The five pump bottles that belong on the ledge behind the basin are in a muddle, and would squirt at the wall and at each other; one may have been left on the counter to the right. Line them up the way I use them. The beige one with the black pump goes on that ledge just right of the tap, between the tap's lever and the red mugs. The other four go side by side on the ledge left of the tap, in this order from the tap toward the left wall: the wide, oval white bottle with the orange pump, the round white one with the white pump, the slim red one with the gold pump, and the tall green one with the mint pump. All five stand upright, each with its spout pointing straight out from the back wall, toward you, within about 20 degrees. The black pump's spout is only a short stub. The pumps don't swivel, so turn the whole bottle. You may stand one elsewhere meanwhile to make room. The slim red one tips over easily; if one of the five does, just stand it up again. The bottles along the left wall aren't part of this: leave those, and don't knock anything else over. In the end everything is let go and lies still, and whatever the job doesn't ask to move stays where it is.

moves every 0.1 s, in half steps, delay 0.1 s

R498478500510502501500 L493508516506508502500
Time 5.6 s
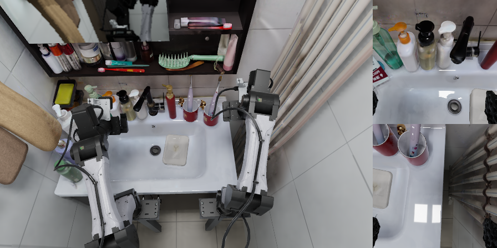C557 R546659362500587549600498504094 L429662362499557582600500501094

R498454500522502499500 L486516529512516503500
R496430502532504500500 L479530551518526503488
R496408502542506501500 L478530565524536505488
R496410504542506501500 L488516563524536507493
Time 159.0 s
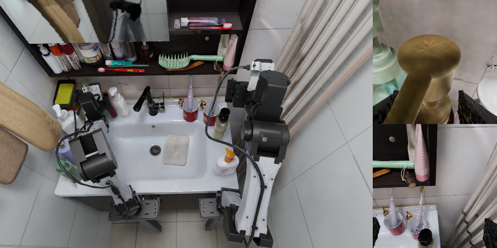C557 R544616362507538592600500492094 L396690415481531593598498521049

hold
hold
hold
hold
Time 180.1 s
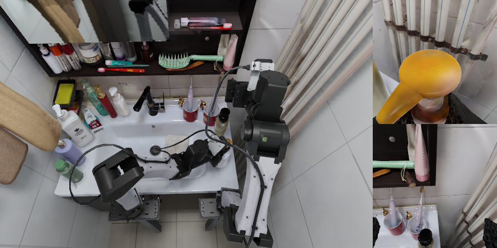C557 R544616362507538592600500492094 L542700349581532548551498414029

hold
hold
hold
L500502500500500500531
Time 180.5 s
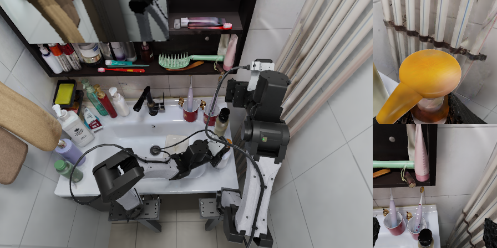C557 R544616362507538592600500492094 L542700349582532548551498414029

L500502500500500500531
L498508500498498504519
L494526498493498510500
L492530498493498512500
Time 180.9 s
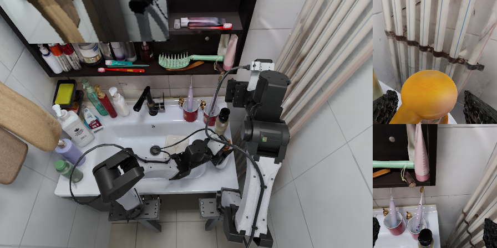C557 R544616362507538592600500492094 L543696349583527549551497414059

L492530498493498512500
L492530498495498512500
L494526498495500512500
L494520498496500508500
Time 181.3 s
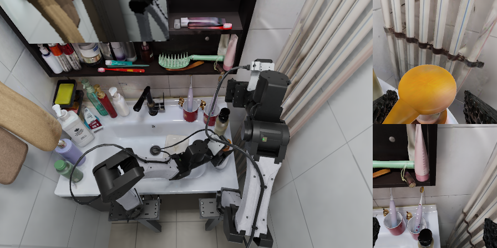C557 R544616362507538592600500492094 L542698349583529548551497414059

L496514500498500506500
L498506502
hold
hold
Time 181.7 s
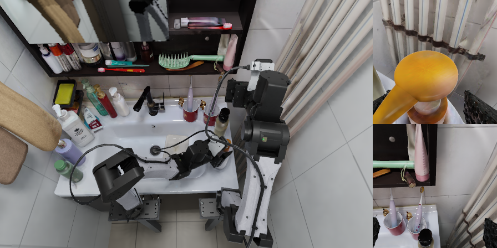C557 R544616362507538592600500492094 L542700348582533547551497414059

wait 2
L486494495
L475488486
L461482478
L452476473
L455468479
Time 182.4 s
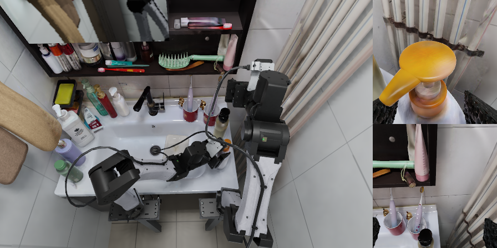C557 R544616362507538592600500492094 L539699347582533547551497414059

L461474486
L466468496
L466464502498500506500
L461450516498502508500
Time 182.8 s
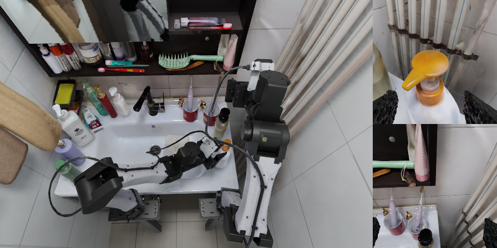C557 R544616362507538592600500492094 L534693344582532548551497414059

L462430526498502506500
L470424530500504504505
L474436529502506504505
L480462533500508506500
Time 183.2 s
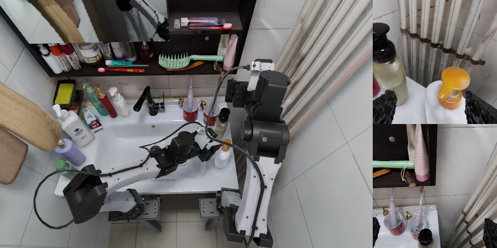C557 R544616362507538592600500492094 L528684350580534549553497415062

L484474537500508506500
L495484546502508506500
L507496555502508506500
L516516563502508506500
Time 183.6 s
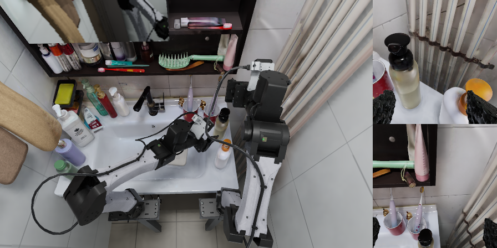C557 R544616362507538592600500492094 L526681358579536549553497415063

L520522563502506504500
L519512553504506500500
L521496545508506494500
L522480541513506491500
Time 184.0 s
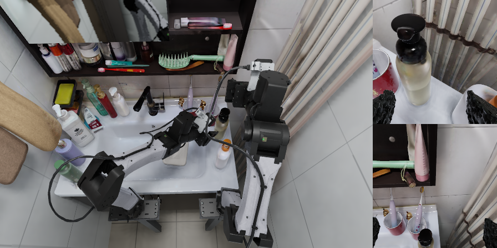C557 R544616362507538592600500492094 L527690366577545546553495416063

L522476541515506491500
L520476537515506491500
L516474531515504491500
L514472527515504491500
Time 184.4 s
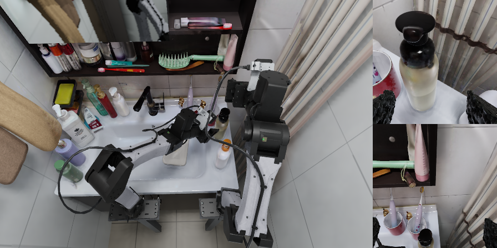C557 R544616362507538592600500492094 L529693371577544546553495415063

L514472527513504491500
L512474529512504493500
L512476529512504493500
L512478527512504493500
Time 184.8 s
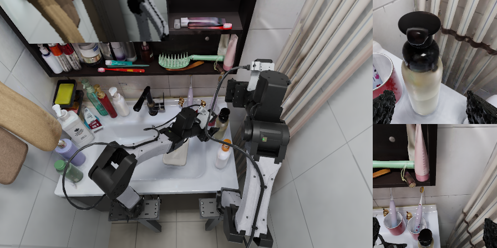C557 R544616362507538592600500492094 L529694373577544546552496415063

L513476523512504493500
L511472519512504493500
L509468517512502493500
L507466514512502493500
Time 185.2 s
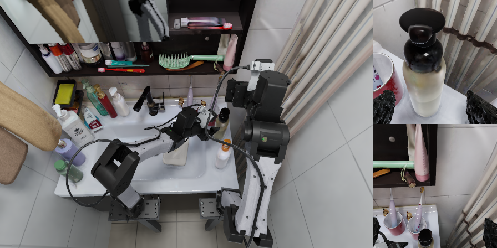C557 R544616362507538592600500492094 L530695374577544545552496415063

L507468514510502493500
L507472512510502493500
L504484508506502496500
L502494502
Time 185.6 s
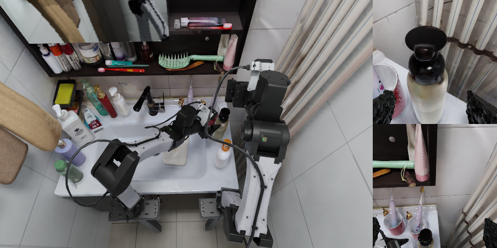C557 R544616362507538592600500492094 L531691376579540547552498414063

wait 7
L500504500
L500504500
L513512513
L525520524
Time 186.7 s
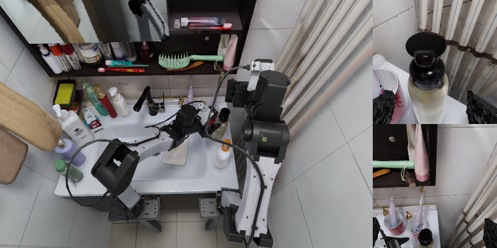C557 R544616362507538592600500492094 L531691376580539547551499414063

L534524530
L535520524
L533508520
L525496514504498494500
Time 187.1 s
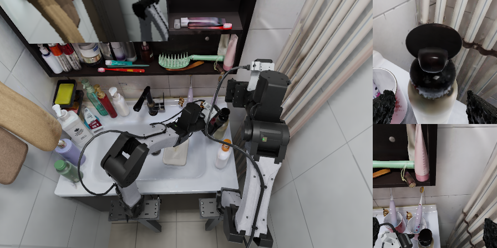C557 R544616362507538592600500492094 L536697382579542546551498414063

L523494511504498494500
L523496509504498496500
L525498510
L524498505
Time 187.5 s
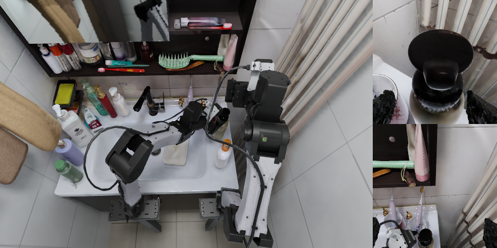C557 R544616362507538592600500492094 L538697384579541546551498414063

L524500505
L524500505
L522500505
L516498503
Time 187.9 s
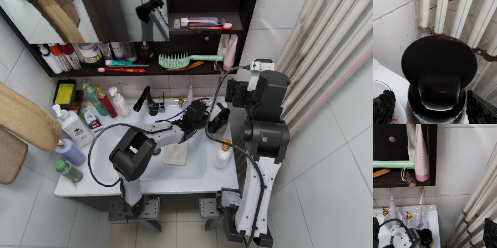C557 R544616362507538592600500492094 L540698385579541545550498414063

L512496501
L510494501
L508494498
L508496498
L508496498
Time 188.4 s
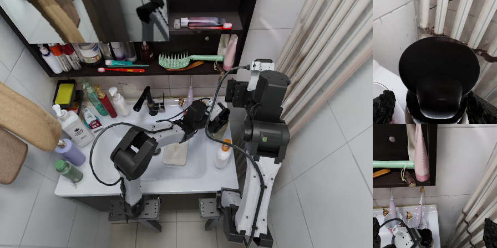C557 R544616362507538592600500492094 L541698385579540546550499414063

L508498498
L504500500
hold
hold
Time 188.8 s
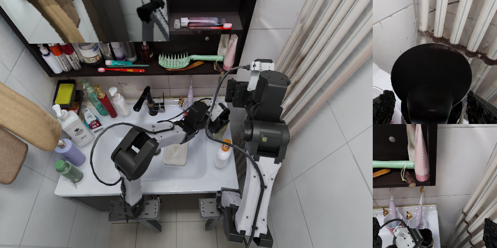C557 R544616362507538592600500492094 L542697385579539547551499414063

hold
hold
hold
L500502498498500500470
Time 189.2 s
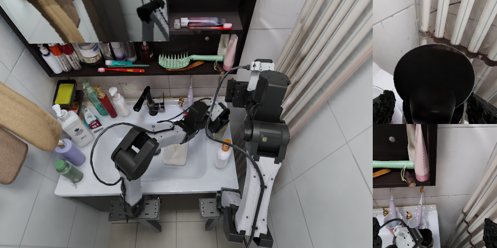C557 R544616362507538592600500492094 L542697385579539547552499414063

L500502498498500500470
L500502498498500500485
L498504498498500500490
L498504498498500500490
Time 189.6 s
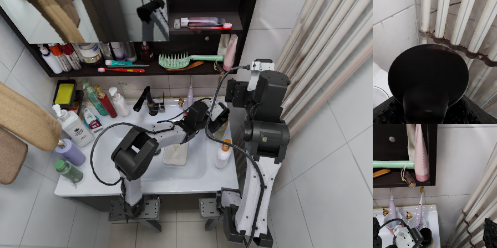C557 R544616362507538592600500492094 L542697385579539547552499414044

L500502498498500500490
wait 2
L498494498
L498486500500500500490
L498476500
L498468500
L498468500
L498468498
L498468498
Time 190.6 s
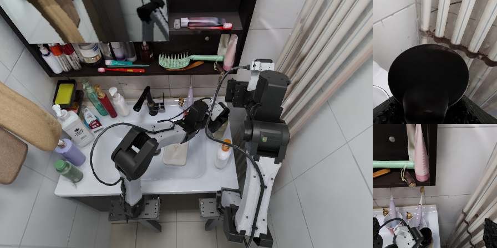C557 R544616362507538592600500492094 L542697385579540547552498415044

L498468498
L498468498
L498468498
L498470498
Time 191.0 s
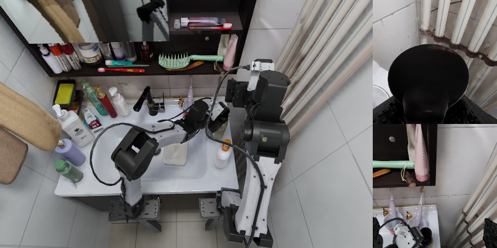C557 R544616362507538592600500492094 L542697385578541547552498415044

L498470498
L500470500506502496490
L502470502506502494490
L504472504508502492490
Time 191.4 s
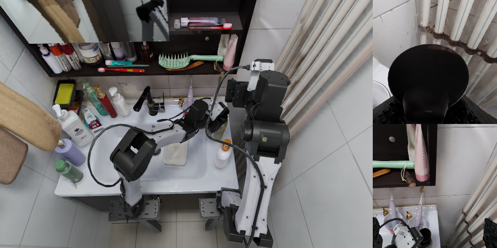C557 R544616362507538592600500492094 L541697384578543546552497415044

L506472506508502492490
L506472506508502492490
L506474506508502492490
L506476506508502494490
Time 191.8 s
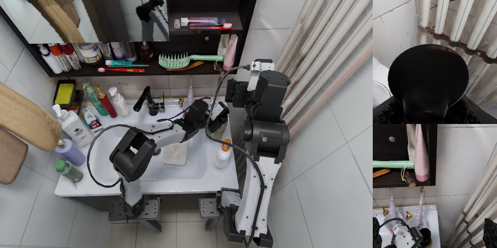C557 R544616362507538592600500492094 L541696384578543546552497415044

L506480504506502494490
L504484502506502496490
L502490500
hold
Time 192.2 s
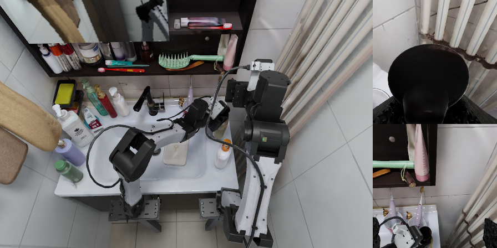C557 R544616362507538592600500492094 L542694385579540547552498415044

hold
L500504500
L500506500
L500506500
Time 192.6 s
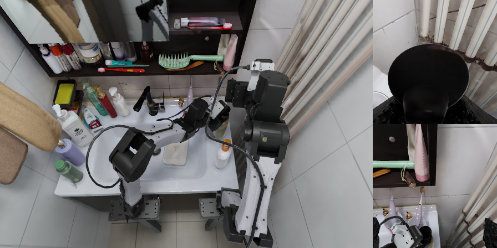C557 R544616362507538592600500492094 L542693385579539547551498414044

L500506500
L500506500
L500504500
L500504500
L500504500
L480502495498490500490
L463498490498482500490
L437494484498470500490
L419496481496462500490
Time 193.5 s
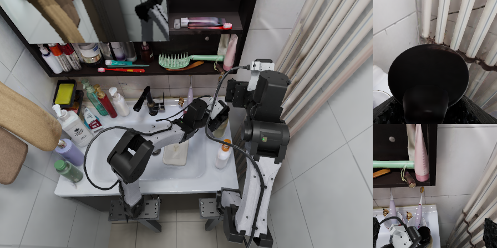C557 R544616362507538592600500492094 L540691384578538549553500415044

L407502488496456500490
L400510498494452500490
L420520503492458502490
L415526513492456502490
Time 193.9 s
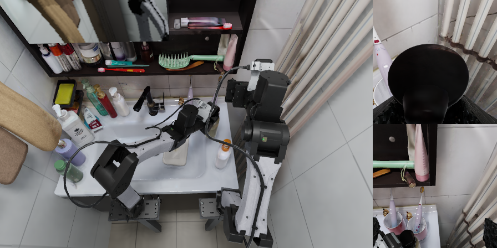C557 R544616362507538592600500492094 L528687381570536562566500425044

L407530516492454502490
L409536517490456503490
L400534524492452504490
L394532528492450504490
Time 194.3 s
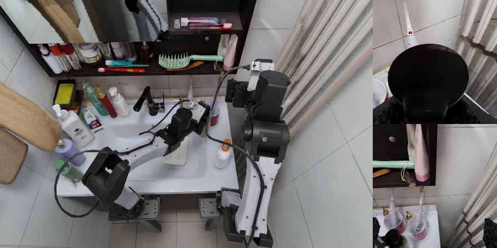C557 R544616362507538592600500492094 L518685382559535572577500437044

L401540522490454503490
L396542526490454503490
L394544530488452505490
L398546528488454505490
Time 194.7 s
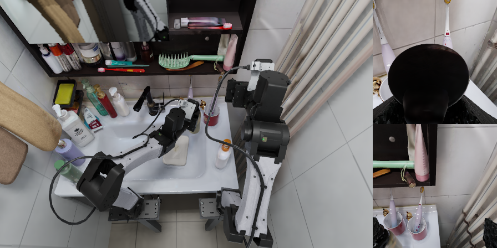C557 R544616362507538592600500492094 L506684386546534582587500451044

L396548532488454505490
L396552534488454505490
L402554530486456505490
L410556539486456505490
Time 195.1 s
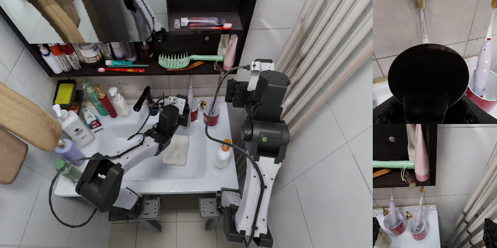C557 R544616362507538592600500492094 L491684393528533590596499470044

L417558545486456505490
L430562558486458503490
L444554565488460503490
L459540550492468502490
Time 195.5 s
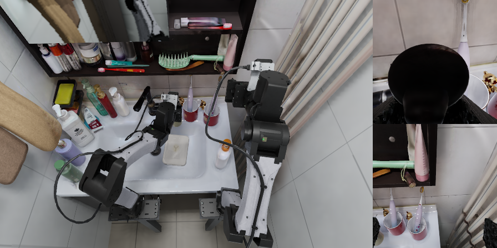C557 R544616362507538592600500492094 L483689400514537592599500486044

L467530542494472500490
L472528538494474500490
L474530540494474500490
L474536537494476502490
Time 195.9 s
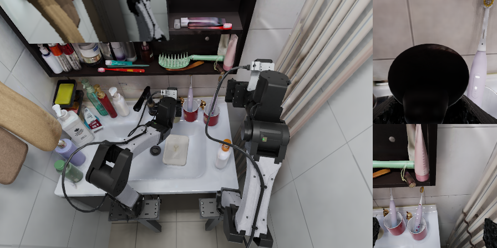C557 R544616362507538592600500492094 L482688405508536593600499491044

L472540526492478502490
L472538524492478502490
L472534524494478502490
L474534525494480502490
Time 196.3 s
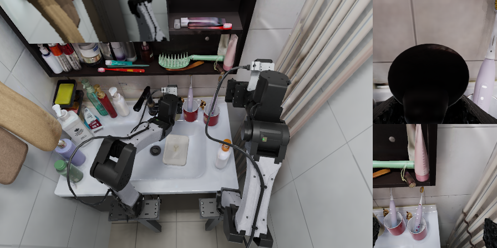C557 R544616362507538592600500492094 L481689409505536593600499496044

L472540524492480504490
L473540522492480504490
L475538517492482502490
L475538511492484502490
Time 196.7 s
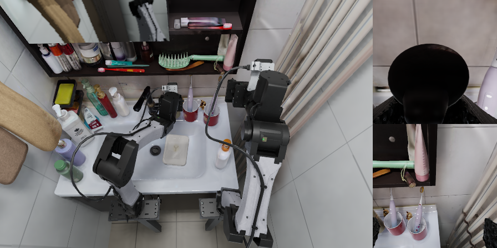C557 R544616362507538592600500492094 L481689412502536593600498499044

L476538507492484504490
L476538507492486504490
L476538507492486504490
L480536505492488504490
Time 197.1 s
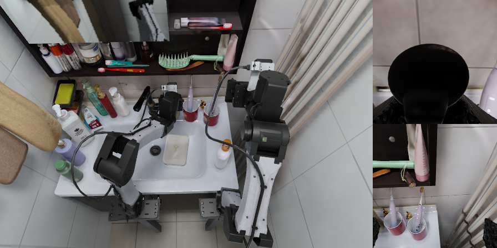C557 R544616362507538592600500492094 L480690412500536593600498501044

L486524501494492502490
L492512500496496502490
L496504498
L498504498
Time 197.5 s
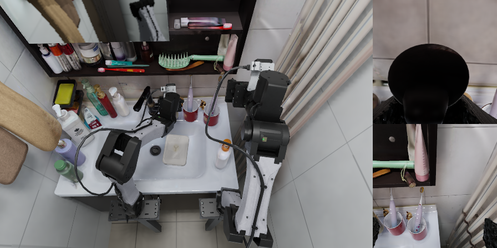C557 R544616362507538592600500492094 L478693413496538592600499505044

L500504498
L500504498
hold
hold
